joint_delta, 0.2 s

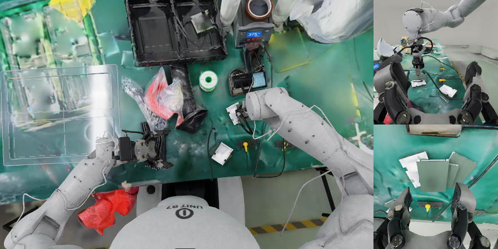R joints -31 -40 15 -101 -22 40 79, 359 -218 65, 0 0 -100, 21 -98 0, 70. L joints 86 -51 -49 -90 91 -41 64, 235 54 216, 9 -92 39, -100 -9 1, 94. Camera 287 -13 977, 3 2 -100, -1 -100 -2

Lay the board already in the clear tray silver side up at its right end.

R524501470501522507486501 L500500500500500500500499
